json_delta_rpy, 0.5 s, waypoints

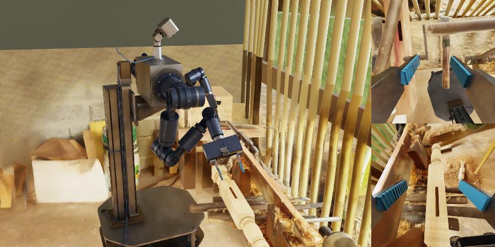R 216 -587 204, 3 -76 -65, -96 17 -24, 91. L 485 112 203, 34 -14 -93, -31 -95 3, 53. Base. Head -6 52. Camera -440 -1750 914, 33 88 -34, 93 -36 0

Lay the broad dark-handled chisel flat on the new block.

{"right": {"position": {"x": 0.1, "y": 0.1, "z": 0.2}}, "left": {"position": {"x": -53.1, "y": -47.7, "z": -73.6}, "rotation": {"roll": 2.1, "pitch": -0.1, "yaw": 3.1}, "grip": 0.59}, "head": {"pan": 0.0, "tilt": -0.2}}
